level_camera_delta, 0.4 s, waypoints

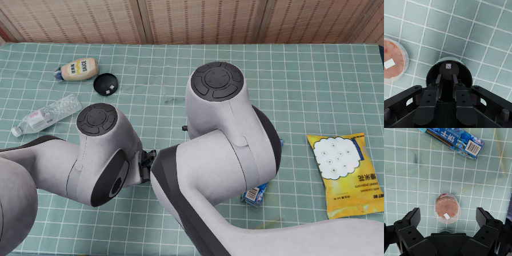R 23 647 194, 0 100 0, 5 0 -100, 85. L -169 768 193, 1 100 -1, -98 1 -22, 16. Camera 850, -2 93 37, 100 3 0

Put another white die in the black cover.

R500500500500500500501 L436472638501472501500
